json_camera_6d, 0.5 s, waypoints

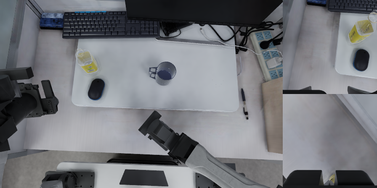R 95 185 762, -25 -2 97, 65 -74 15, 0. L -317 31 595, -5 -37 93, 100 -8 2, 74. Camera 807, 0 -20 -98
{"right": {"position": [0.095, 0.185, 0.762], "rotation": [-0.717, -0.667, -0.201, 0.650, -0.745, 0.150], "gripper": 0.000}, "left": {"position": [-0.317, 0.031, 0.595], "rotation": [-0.071, -0.926, -0.370, 0.996, -0.084, 0.021], "gripper": 0.074}}

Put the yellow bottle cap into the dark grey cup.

{"right": {"position": [0.094, 0.169, 0.684], "rotation": [-0.595, -0.777, -0.206, 0.756, -0.628, 0.183], "gripper": 0.000}, "left": {"position": [-0.317, 0.031, 0.595], "rotation": [-0.071, -0.926, -0.370, 0.996, -0.084, 0.021], "gripper": 0.074}}
